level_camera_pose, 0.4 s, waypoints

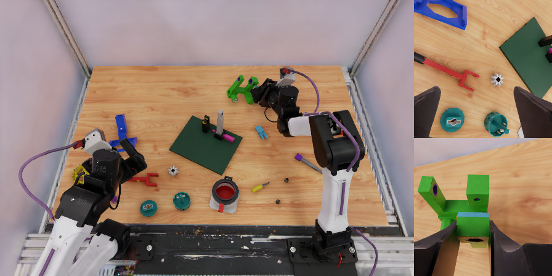R 174 858 725, -34 21 92, 86 47 21, 32. L -247 765 380, -7 57 82, 87 -37 33, 88. Camera 954, -2 86 52, 100 2 0
R544714431466521592586547521032 L438691345493557582587463533088

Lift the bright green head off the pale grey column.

R543718430464522591585548522018
